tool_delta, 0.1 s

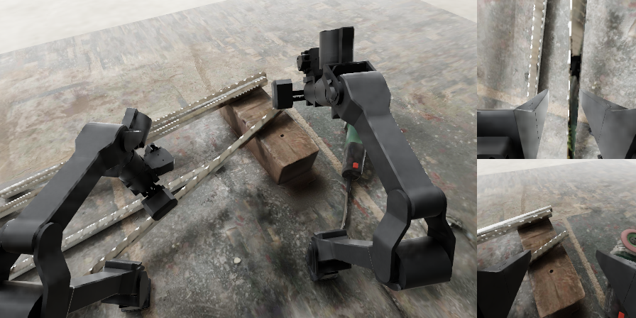R 162 428 498, -10 64 76, 99 -1 14, 86. L -209 583 291, 7 100 7, 68 0 -73, 39. Camera 709, 0 82 57, 100 -1 0

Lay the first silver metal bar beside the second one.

R500500500 L539517496500503496504
